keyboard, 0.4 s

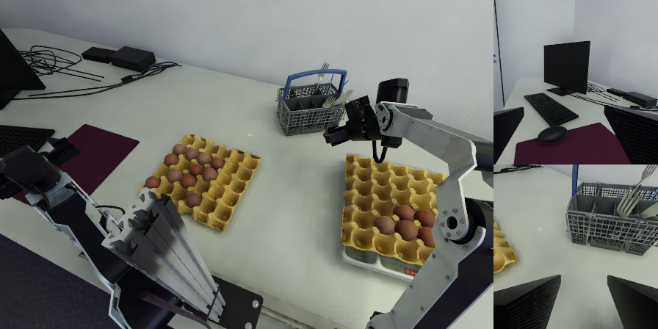R 255 468 487, -29 71 64, 91 0 41, 50. L -514 402 353, -76 2 65, 65 -2 76, 88. Camera 627, 0 79 62, 100 0 0

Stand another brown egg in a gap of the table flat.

R> d113 r3 s104 i2 e19 x1
